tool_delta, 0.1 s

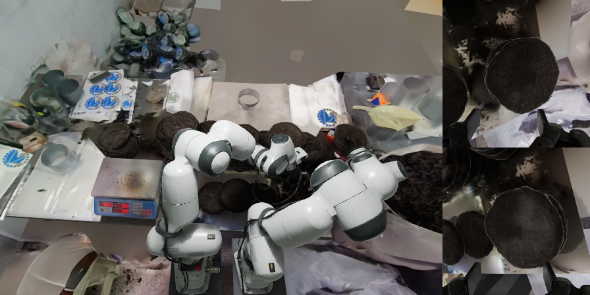R 544 1158 471, -43 90 11, 84 44 -33, 79. L 382 1160 519, 40 91 -16, 86 -42 -28, 76. Camera 1408, 0 85 53, 100 0 0

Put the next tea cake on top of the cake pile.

R513536522502503493499 L515514543496503499501
